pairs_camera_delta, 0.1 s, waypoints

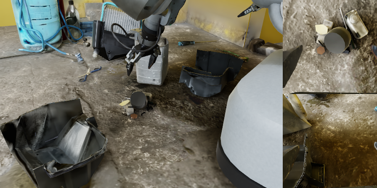R 448 -359 1148, -69 33 64, 51 -40 76, 101. L -9 -79 885, -24 68 70, 76 -32 57, 93. Camera 527, 0 -87 -48

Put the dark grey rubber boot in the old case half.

R: position x=+0 y=+0 z=+0 | L: position x=+1 y=+3 z=+4 rotation rx=-0.8 ry=+3.3 rz=+1.7 grip=-5
